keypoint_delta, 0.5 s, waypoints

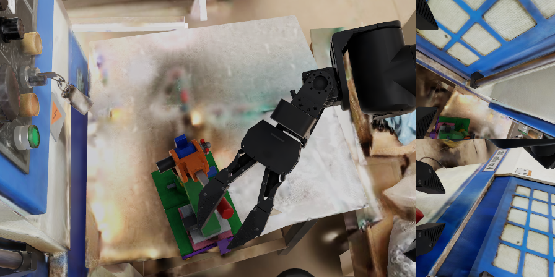R 15 747 148, -53 37 -76, -82 0 57, 46. L -209 511 -73, -32 84 44, 81 0 59, 108. Camera 1039, 0 93 37, 100 0 0

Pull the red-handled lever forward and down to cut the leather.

R503512493496500502504502497 L500500500504500503496500497
